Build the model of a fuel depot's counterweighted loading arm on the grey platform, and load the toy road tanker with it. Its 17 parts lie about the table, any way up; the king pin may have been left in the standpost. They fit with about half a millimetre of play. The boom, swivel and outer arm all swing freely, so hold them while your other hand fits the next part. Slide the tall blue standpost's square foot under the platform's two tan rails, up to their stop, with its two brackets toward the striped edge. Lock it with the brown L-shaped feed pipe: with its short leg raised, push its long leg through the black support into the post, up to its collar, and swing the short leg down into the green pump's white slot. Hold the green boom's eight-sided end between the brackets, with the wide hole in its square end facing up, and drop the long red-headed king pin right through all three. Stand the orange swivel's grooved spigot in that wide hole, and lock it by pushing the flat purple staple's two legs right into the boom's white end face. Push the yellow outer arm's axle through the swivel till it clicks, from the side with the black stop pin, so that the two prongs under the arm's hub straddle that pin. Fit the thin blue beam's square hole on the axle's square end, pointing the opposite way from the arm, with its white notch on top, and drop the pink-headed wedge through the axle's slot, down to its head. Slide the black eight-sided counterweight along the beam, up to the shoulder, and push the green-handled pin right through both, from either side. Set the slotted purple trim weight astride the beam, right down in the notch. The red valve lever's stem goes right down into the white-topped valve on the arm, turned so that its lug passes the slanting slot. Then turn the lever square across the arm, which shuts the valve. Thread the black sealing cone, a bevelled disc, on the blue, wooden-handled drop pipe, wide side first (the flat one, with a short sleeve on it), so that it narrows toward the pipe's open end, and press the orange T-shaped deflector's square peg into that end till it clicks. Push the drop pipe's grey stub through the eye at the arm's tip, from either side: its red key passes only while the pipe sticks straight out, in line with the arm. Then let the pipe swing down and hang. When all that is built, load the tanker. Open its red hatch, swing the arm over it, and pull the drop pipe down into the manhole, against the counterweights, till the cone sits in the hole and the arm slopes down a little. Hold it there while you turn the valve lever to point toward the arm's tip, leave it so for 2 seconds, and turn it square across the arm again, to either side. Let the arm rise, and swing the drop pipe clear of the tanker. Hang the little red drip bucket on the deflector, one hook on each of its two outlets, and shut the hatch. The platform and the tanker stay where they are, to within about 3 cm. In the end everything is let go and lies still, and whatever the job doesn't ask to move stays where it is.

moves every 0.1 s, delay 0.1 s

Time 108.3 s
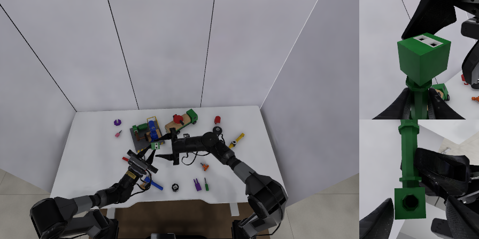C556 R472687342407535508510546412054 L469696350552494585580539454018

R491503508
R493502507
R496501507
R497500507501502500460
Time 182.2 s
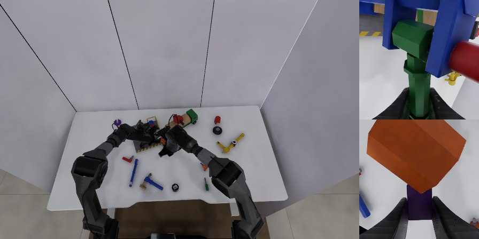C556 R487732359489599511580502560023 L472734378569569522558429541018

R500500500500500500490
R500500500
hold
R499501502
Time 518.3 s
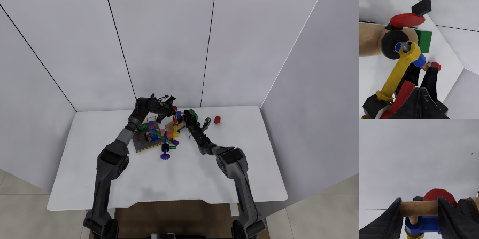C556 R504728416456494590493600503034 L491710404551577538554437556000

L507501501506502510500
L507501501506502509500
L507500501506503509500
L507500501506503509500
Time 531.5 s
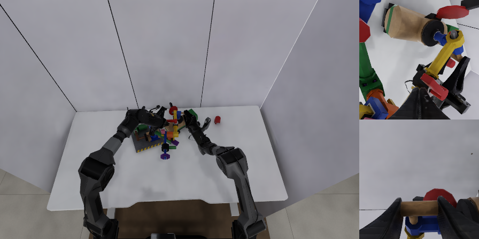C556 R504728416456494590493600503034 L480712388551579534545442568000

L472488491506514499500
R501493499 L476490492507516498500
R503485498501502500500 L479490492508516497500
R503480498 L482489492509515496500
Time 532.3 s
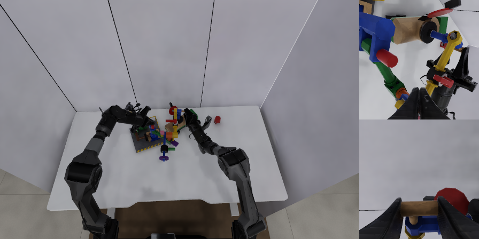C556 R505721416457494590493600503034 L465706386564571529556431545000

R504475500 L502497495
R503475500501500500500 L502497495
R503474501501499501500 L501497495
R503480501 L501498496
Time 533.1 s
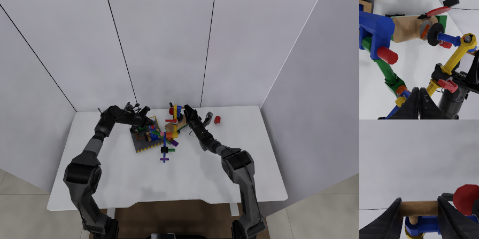C556 R505713415455496589492600501034 L465705385564571529556431545000

R502480503503499500500
R503479504503499500500
R503477504503498500500
R503476504503498500500
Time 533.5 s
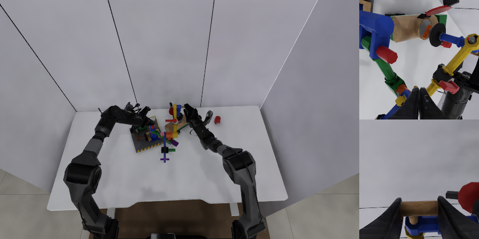C556 R504711415454496589492600500034 L465705385564571529556431545000

R504479504503499500500
R504482504504500500500
R504485503504500500500
R505486503503501500500
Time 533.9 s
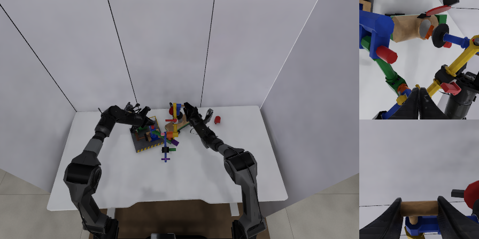C556 R504710415452496588492600500034 L465705385564571529556431545000

R505486503503501501500
R504486503503501500500
R504488503503501500500
R503491503
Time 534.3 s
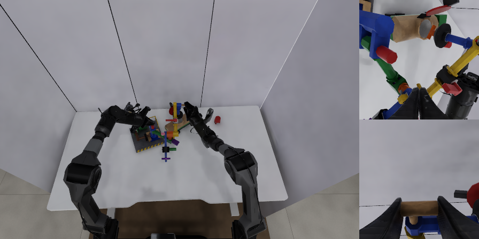C556 R505708415453495588492600502034 L465705385564571529556431545000

R502494502
R502497501
hold
hold
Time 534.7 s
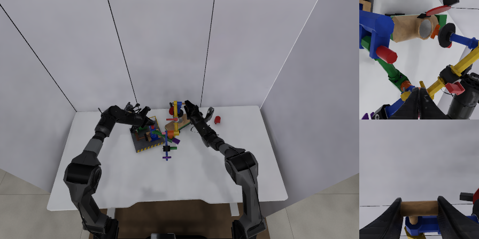C556 R505706416453494588492600503034 L465705385564571529556431545000

hold
hold
R506499492501502500500
R512499484501504500500
R517500477501506500500
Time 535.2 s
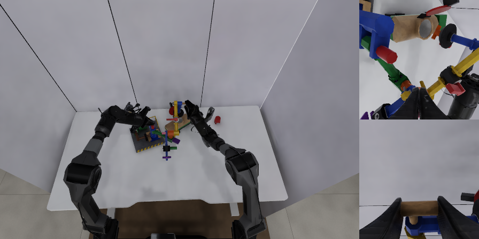C556 R506705415454493588493600504034 L465705385564571529556431545000

R518503474500507501500
R516506472500507500500
R513508471500507500500
R511507469500507499500
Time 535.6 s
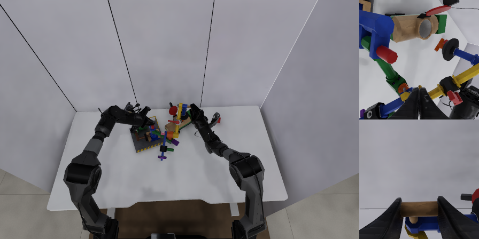C556 R512704407461492592493600506034 L465705385564571529556431545000

R511506469500507499500
R510506468499507499500
R509506468500507500500
R507506468500506500500
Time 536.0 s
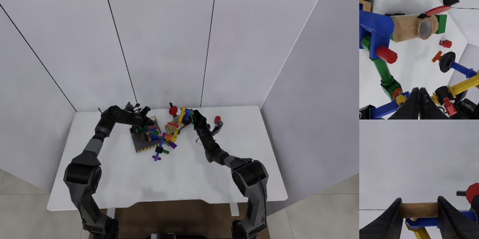C556 R516704398468492594494600507034 L465705385564571529556431545000

R506506471500506499500
R504505477500505499500
R503505480500504499500
R502505482500503499500
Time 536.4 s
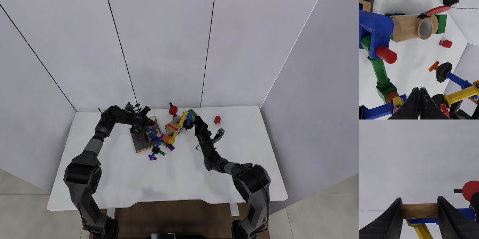C556 R518704390474491596494600507034 L465705385564571529556431545000

R501504483500503499500
R501504485
R500504489
R501504489499501499500
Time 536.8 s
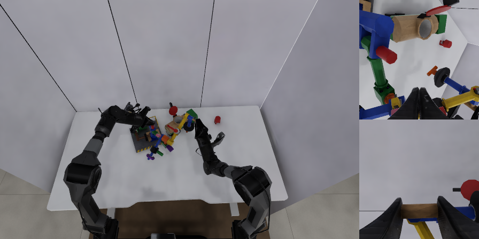C556 R518704386477491597494600508034 L465705385564571529556431545000

R501504488500502499500
R501505487
R501505489
R501504491
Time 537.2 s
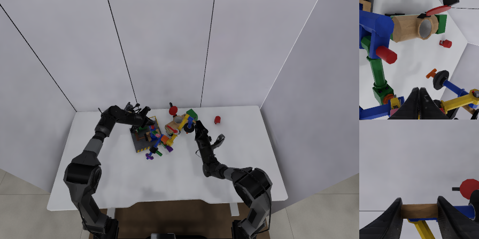C556 R518704384479491597495600508034 L465705385564571529556431545000

R500504494
R500504495
R500504495
R500504495
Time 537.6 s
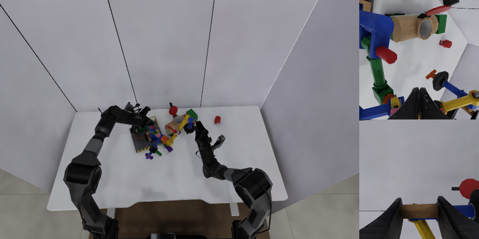C556 R518704383479491597495600508034 L465705385564571529556431545000

R500504496
R500503498
R499503499
R499502499
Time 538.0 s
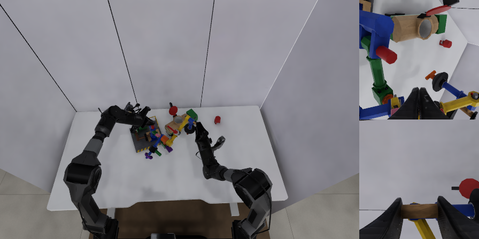C556 R518704382479491597495600508034 L465705385564571529556431545000

hold
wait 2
R500501500499501500515
R500501500499501500515
R500501501499500500508
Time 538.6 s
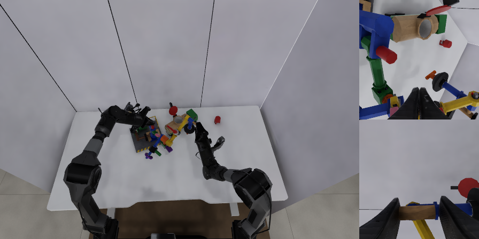C556 R518705382479491597496600508047 L465705385564571529556431545000

hold
hold
hold
hold
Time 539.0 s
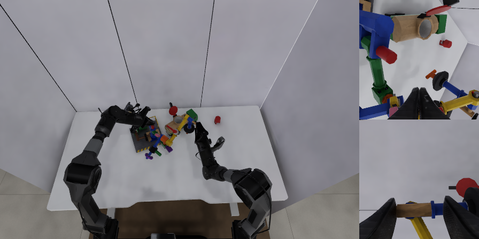C556 R518705382479492597496600507048 L465705385564571529556431545000

R500498500
hold
hold
hold
hold
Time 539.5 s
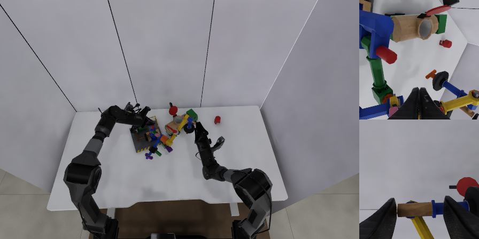C556 R518705382479492597495600507048 L465705385564571529556431545000

hold
R504501490
R508502479501500498500
R514506481502499492500
R517507488503498487500
R519509497505497481500
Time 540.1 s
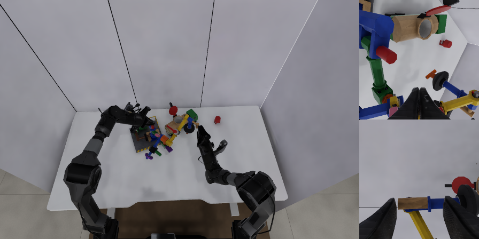C556 R522707377477495597502600506048 L465705385564571529556431545000

R521509501505496478500
R521511503505496477500
R520512503505495476500
R519514505504495476515
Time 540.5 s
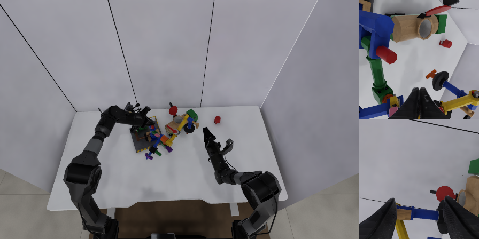C556 R530711378472497596525596510048 L465705385564571529556431545000

R518516506504495476515
R517519508503495476508
R517524510502495475500
R517526512501495475500
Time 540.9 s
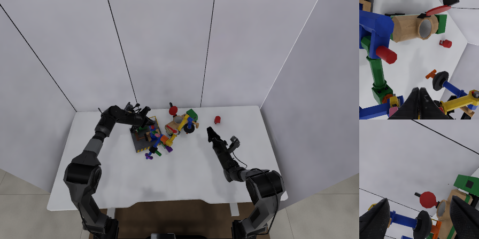C556 R536714380467500594544588515062 L465705385564571529556431545000

R517526515502495475500
R516525519503495475500
R516525522503495475500
R515527524503495476500
